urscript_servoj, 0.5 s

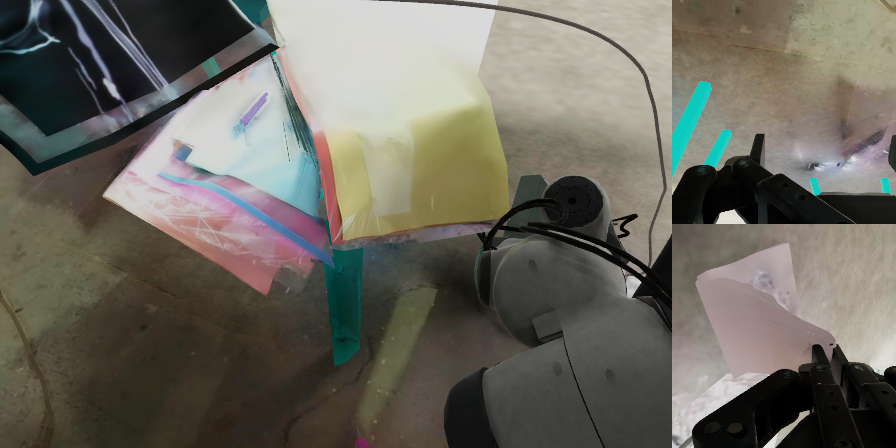R joints -125 -49 133 -105 25 173 103, 777 -191 146, 64 -23 -73, 74 -7 67, 8. L joints 4 -37 42 -136 4 129 42, 352 654 398, 50 1 -87, 0 100 2, 87. Camera -31 0 870, 68 22 -70, 32 -95 0
servoj([-2.1886, -0.8565, 2.3220, -1.8253, 0.4441, 3.0224, 1.7905]) # right
rq_move(231) # right
servoj([0.0676, -0.6471, 0.7363, -2.3678, 0.0651, 2.2512, 0.7379]) # left
rq_move(1) # left

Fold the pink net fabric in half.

servoj([-2.2829, -1.0552, 2.3246, -1.5429, 0.4454, 2.8649, 1.8688]) # right
rq_move(255) # right
